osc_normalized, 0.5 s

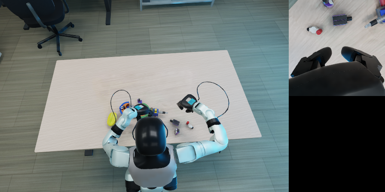R 287 -221 158, -1 0 -100, 60 80 0, 19, tips -10 69 125, -9 95 123, -47 42 56. L 231 17 146, -45 -26 -86, 49 -87 1, 26, tips 11 63 126, 11 97 129, 46 40 54. Camera -112 27 1105, 47 -1 -88, -5 -100 -2

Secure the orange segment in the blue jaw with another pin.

[0.038, -0.087, 0.052, -0.004, 0.004, -0.115, 0.47, 0.000, 0.000, 0.000, 0.000, 0.000, 0.000, 0.000, 0.000, 0.000, -0.021, -0.172, -0.362, -0.011, 0.008, -0.168, 0.30, 0.000, 0.000, 0.000, 0.000, 0.000, 0.000, 0.000, 0.000, 0.000]
